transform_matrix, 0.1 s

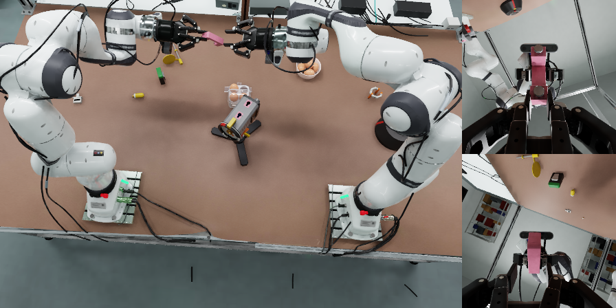R 494 63 393, 16 96 -22, -93 7 -37, 46. L 497 149 395, -6 -100 -2, 93 -7 36, 22. Camera -302 10 1276, 36 1 -93, 6 -100 1
right matrix: 0.338 -0.928 0.156 0.494 -0.266 0.065 0.962 0.063 -0.903 -0.367 -0.225 0.393; gripper: 0.046
left matrix: 0.362 0.930 -0.064 0.497 -0.003 -0.067 -0.998 0.149 -0.932 0.361 -0.021 0.395; gripper: 0.022

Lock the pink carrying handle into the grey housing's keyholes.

right matrix: 0.337 -0.929 0.156 0.494 -0.266 0.065 0.962 0.063 -0.903 -0.365 -0.226 0.393
left matrix: 0.363 0.930 -0.065 0.502 -0.005 -0.068 -0.998 0.147 -0.932 0.362 -0.020 0.394; gripper: 0.000
